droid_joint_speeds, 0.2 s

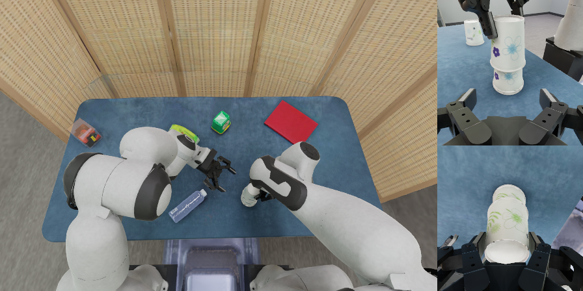R joints 16 -16 -14 -161 26 139 13, 341 -179 139, -8 34 -94, -97 -25 -1, 56. L joints -17 31 0 -123 -68 107 108, 390 -80 81, -45 -79 -42, -87 49 1, 85. Camera 78 -19 1041, 45 -1 -89, 0 -100 2

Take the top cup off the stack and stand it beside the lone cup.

[-0.12, -0.40, 0.07, 0.08, -0.26, -0.42, 0.29, 0.34, 0.00, 0.00, 0.00, 0.00, 0.00, 0.00, 0.00, 0.00]
